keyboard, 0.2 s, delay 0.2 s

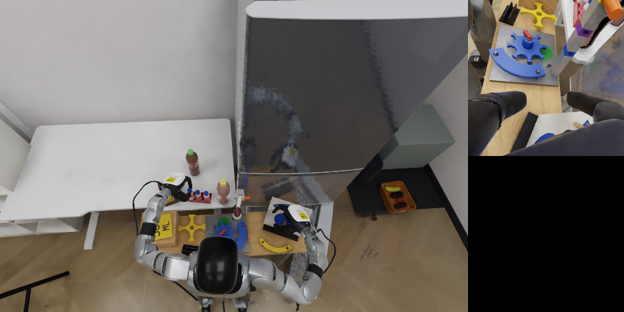R 218 1151 380, -73 66 16, -4 -27 96, 45, tips -19 92 191, -20 151 199, -18 100 111, -38 101 108, -57 105 101. L -190 1166 522, 54 84 3, 10 -11 99, 21, tips 10 102 189, 12 139 193, 12 102 112, 31 108 109, 50 113 101. Camera 1278, 2 85 53, 100 -2 0

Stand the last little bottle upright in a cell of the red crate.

R> z5 L> x21
